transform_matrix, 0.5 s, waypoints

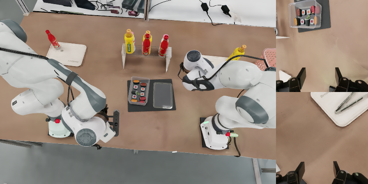R 348 -331 130, 28 -20 -94, -62 -79 -2, 62. L -41 180 273, 50 1 -87, -87 -3 -50, 61. Camera -303 -1 1181, 41 2 -91, 7 -100 2
right matrix: 0.735 -0.618 0.278 0.348 -0.585 -0.786 -0.199 -0.331 0.342 -0.017 -0.940 0.130; gripper: 0.062
left matrix: 0.031 -0.867 0.497 -0.041 -1.000 -0.029 0.012 0.180 0.004 -0.497 -0.868 0.273; gripper: 0.061

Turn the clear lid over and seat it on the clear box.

right matrix: 0.999 -0.042 0.027 0.210 -0.041 -0.999 -0.008 -0.231 0.027 0.007 -1.000 0.119; gripper: 0.030
left matrix: 0.031 -0.867 0.497 -0.041 -0.999 -0.030 0.011 0.180 0.005 -0.497 -0.868 0.273; gripper: 0.062
